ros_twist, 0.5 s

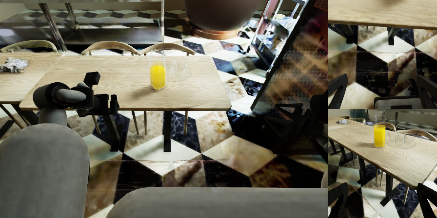R 461 -329 211, 72 68 -14, 68 -73 -1, 89. L 490 282 202, 61 -13 -78, -2 -99 14, 89. Base. Camera 64 60 638, 70 1 -72, 1 -100 0

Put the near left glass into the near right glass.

right_twist: {linear: {x: 0.000, y: 0.000, z: 0.000}, angular: {x: 0.00, y: 0.00, z: 0.00}}
right_gripper: {position: 0.089}
left_twist: {linear: {x: 0.000, y: 0.000, z: 0.000}, angular: {x: 0.00, y: 0.00, z: 0.00}}
left_gripper: {position: 0.089}
cmd_vel: {linear: {x: 0.048, y: 0.011}, angular: {z: 0.000}}
